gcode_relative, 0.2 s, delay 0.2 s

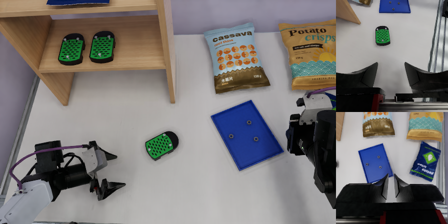R 294 -277 136, 80 7 -60, 9 -100 1, 17. L 206 206 59, 36 -85 -38, -92 -40 2, 83. Camera -14 -12 852, 46 9 -88, 4 -100 -8

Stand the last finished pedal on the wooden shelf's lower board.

T1 G91 G1 X-0.1 Y-0.4 Z0.2 A0.0 B0.0 C0.0 S15.8
